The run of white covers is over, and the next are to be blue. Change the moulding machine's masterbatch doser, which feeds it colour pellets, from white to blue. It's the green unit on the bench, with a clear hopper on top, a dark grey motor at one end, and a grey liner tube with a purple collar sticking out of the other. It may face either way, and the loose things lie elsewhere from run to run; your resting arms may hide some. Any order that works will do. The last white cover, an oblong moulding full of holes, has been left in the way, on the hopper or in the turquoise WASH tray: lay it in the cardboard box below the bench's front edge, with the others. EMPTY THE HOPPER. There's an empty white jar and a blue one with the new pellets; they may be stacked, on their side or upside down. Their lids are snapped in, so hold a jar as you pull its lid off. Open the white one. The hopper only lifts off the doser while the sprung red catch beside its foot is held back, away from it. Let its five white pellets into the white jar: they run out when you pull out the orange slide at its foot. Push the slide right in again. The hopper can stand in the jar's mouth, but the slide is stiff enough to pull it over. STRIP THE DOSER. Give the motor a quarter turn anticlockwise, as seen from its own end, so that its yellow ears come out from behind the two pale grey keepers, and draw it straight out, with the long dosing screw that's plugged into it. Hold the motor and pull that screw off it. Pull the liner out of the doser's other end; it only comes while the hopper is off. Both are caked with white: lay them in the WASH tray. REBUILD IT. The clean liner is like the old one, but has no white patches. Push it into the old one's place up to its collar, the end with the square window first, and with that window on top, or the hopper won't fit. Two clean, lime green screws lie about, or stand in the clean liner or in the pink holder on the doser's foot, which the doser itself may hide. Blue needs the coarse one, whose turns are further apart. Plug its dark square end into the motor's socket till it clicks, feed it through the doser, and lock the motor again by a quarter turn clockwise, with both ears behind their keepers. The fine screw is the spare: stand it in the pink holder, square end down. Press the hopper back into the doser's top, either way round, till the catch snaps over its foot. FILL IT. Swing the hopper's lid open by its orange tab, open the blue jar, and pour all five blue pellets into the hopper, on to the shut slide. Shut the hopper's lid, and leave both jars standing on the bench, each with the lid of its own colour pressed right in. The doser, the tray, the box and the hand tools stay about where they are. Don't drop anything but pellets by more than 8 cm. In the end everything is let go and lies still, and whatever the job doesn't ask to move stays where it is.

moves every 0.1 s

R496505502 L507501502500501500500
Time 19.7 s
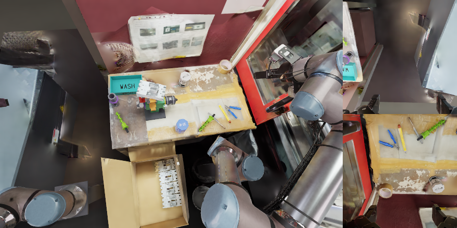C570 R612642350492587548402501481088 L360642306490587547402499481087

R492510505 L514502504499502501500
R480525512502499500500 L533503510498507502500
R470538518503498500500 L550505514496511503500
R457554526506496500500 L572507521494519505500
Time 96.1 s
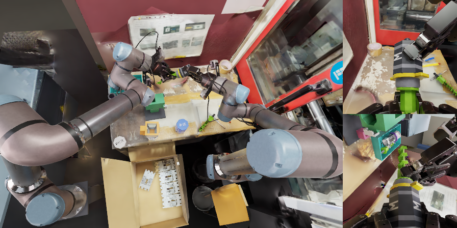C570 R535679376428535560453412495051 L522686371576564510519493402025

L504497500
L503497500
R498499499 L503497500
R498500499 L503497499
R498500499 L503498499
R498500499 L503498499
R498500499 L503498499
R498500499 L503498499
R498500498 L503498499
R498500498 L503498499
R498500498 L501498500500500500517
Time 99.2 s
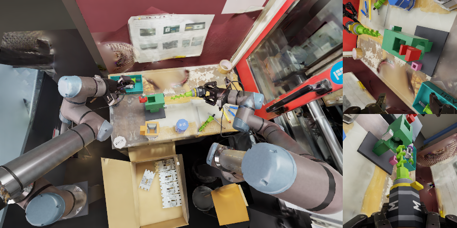C570 R560708360428555541480426564051 L462692354553572544432568472070

R485551488482507508490 L426536473546540547500
R486532491489504505490 L423541473542539549500
R490519494494502503490 L420545474539538550500
R494510497497501501490 L427549481533533545500
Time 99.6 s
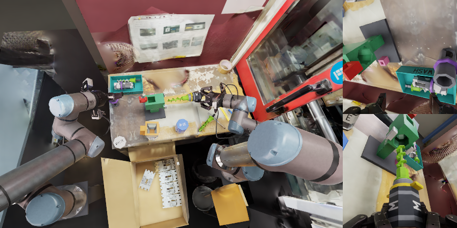C570 R557718358426556538487433573051 L444701348541572556409537519070

R497505498 L434551488527529540500
R499503499 L453545497519521530500
L470539503513515521500
L483527504508509513500
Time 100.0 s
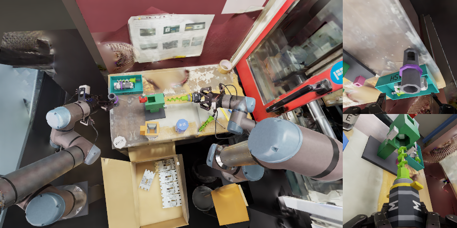C570 R556719358426556538487434574051 L432712347533571562409506542070

L491517504504505507500
L495510502502502504500
L497505501
L499503500
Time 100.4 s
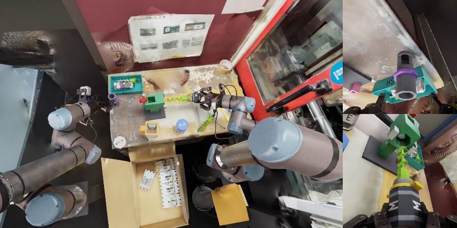C570 R556719358427556538487434574051 L430715347532571563410500544070

L499502500
hold
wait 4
R495498500500499501490
R490497500500498502490
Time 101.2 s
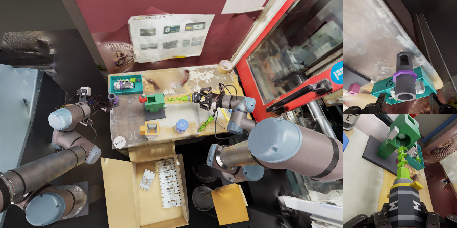C570 R556719358427556538487434574051 L430716347531571563410500544070

R476497497
R464498495
R454499492
R448499490
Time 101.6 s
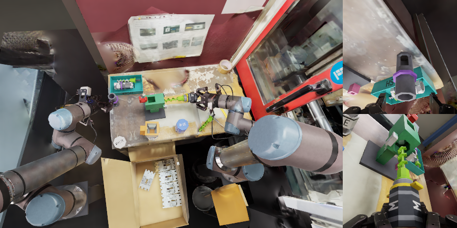C570 R549718357425555537487433573051 L430716347531571563410500544070

R444499489
R442499488
R441499488
R441499487
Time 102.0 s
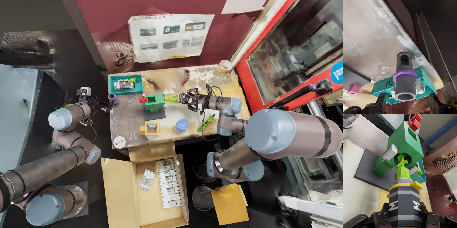C570 R535718354425555537487433573051 L430716347531571563410500544070

R444500488
R448500489
R457500491
R466500493
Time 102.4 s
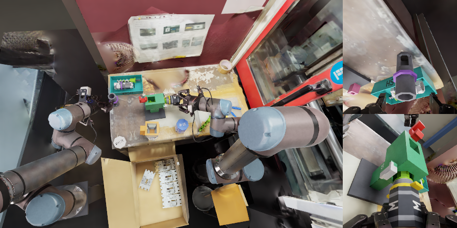C570 R524718352425555537487433573051 L430715347531571563410500544070

R474500495
R479500496
R485500497
R489499498
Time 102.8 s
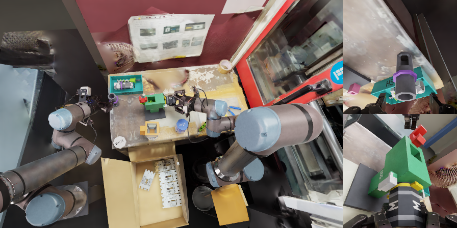C570 R518718351425555537487434574052 L430715347531571563410500544070

R494500499
R497500499
R498500500
hold
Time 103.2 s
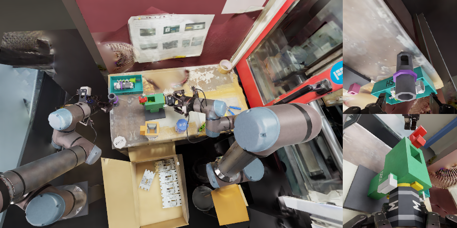C570 R517718350425555537487433574052 L430715347531571563410500544070

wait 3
R500501500498499499490
R500501499497499499490
R500501499494499499490
R500500499492499499490
R500499498487500498490
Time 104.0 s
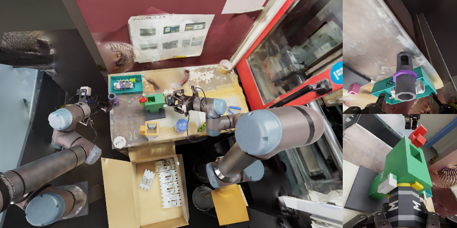C570 R517718350425557535486436576052 L430715347531571563410500544070

R500498498484500498490
R500498497478500497490
R501498496475499496490
R501497496471499495490
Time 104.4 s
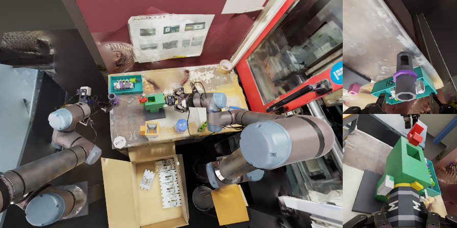C570 R517718350427563526485448584052 L430715347531571563410500544070

R501497496469499495490
R500496496467499494490
R500497496466500494490
R500497497466500493490
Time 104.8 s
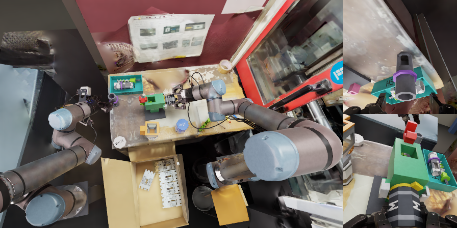C570 R517718350430571505483476595052 L430715347531571563410500544070

R500497497466500493490
R500498497466500493490
R500499498465500493490
R500499498465500493490
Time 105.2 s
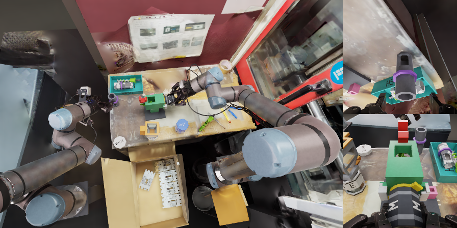C570 R517718349434574485482505598052 L430715347531571563410500544070

R500499498465500493490
R500499498465500493490
R500499498466500493490
R499499498466500494490
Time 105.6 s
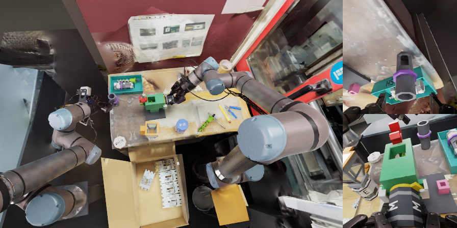C570 R517718349438571466483530594052 L430715347531571563410500544070

R499499498467500494490
R499499499470500494490
R500500499472500495490
R500500499477500496490
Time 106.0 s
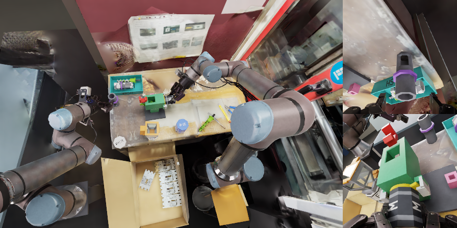C570 R517718349442561447485557581051 L430715347531571563410500544070

R500500499481500496490
R500500499485500497490
R500501499489500498490
R499501499492500499490
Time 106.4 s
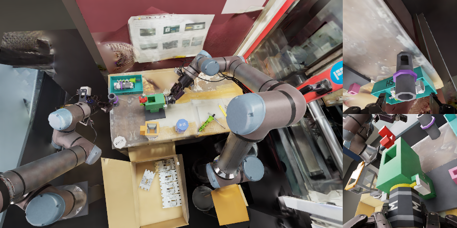C570 R517718349443556439487567573051 L430715347531571563410500544070

R499501500495500499490
hold
hold
hold
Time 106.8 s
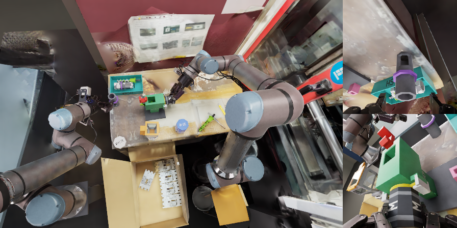C570 R517718349444554437487570571051 L430715347531571563410500544070

hold
hold
hold
R500500500500500500524
R500499500500500500524
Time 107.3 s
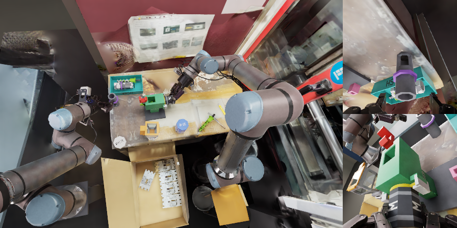C570 R517718349444554437487570571051 L430715347531571563410500544070

R500499500500500500524
R500499500500500500524
R503497504500500500523
R506494507500500500507
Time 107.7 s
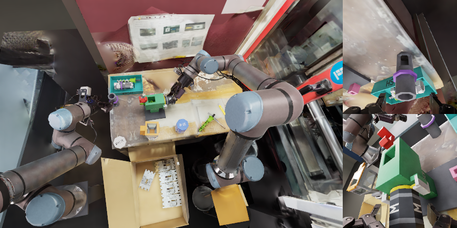C570 R517717349444554437487570571075 L430715347531571563410500544070

R513488514
R519482521
R520482522
R519483520
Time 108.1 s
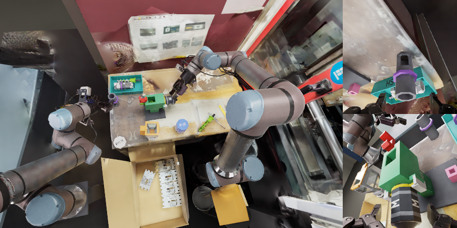C570 R521714353444554437487569571075 L430715347531571563410500544070

R516485512502497501469
R514486504504494502469
R519483492511484505469
R524478482518475508490
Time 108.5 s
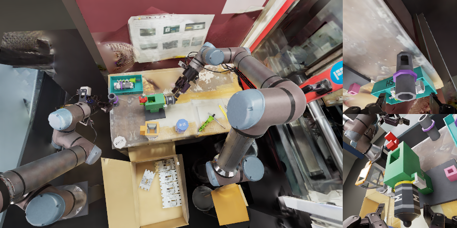C570 R524710354446555436482567572057 L430715347531571563410500544070

R530476473526463512480
R533476467532453515495
R535479465534445518500
R536483463534439519500
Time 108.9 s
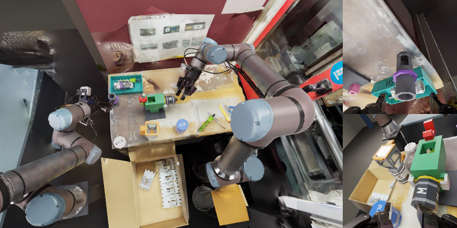C570 R531705348460564435455548575044 L430715347531571563410500544070

R536488465532435519500
R535491466531433518500
R534495467528431517500
R533498469526430516500
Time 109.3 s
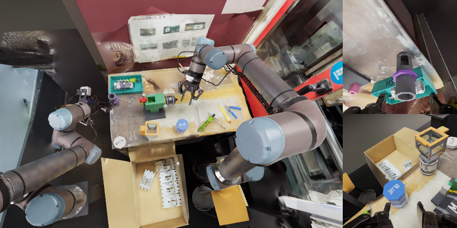C570 R540702339486579441411517543044 L430715347531571563410500544070

R532501470522428515500
R532504471520427513500
R531507472517426511500
R531509473515425508500
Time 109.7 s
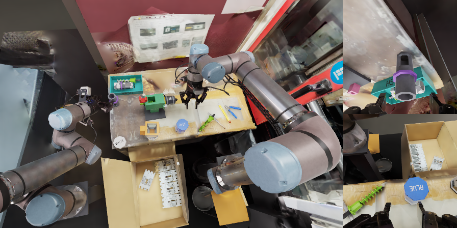C570 R546703333506588453400504493044 L430715347531571563410500544070

R530512474513425505500
R530515474511424503500
R530518475509424500500
R529520476507424497500
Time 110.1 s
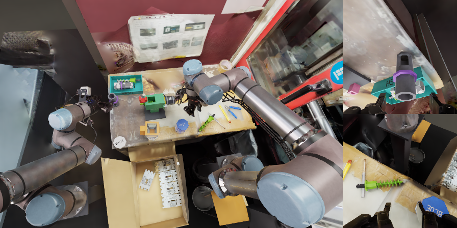C570 R554706325528593477429504430044 L430715347531571563410500544070

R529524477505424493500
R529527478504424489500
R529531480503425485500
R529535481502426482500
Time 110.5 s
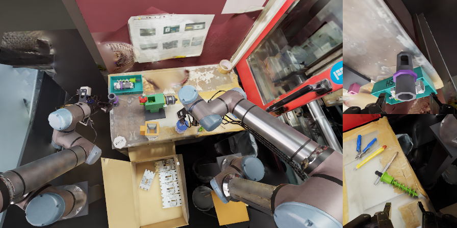C570 R561713320541591504485511402044 L430715347531571563410500544070

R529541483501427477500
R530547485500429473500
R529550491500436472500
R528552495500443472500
